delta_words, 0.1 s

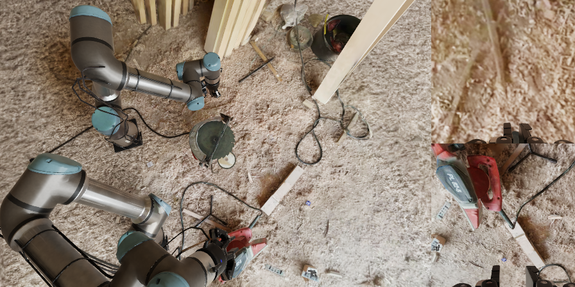R 52 734 -141, 48 87 13, -28 1 96, 30. L -16 1140 560, 0 100 0, -53 0 85, 11. Camera 1172, 0 97 23, 100 0 0

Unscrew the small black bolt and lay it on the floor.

R close 1 L left 2 down 5 away 1 tipaway 0 close 11
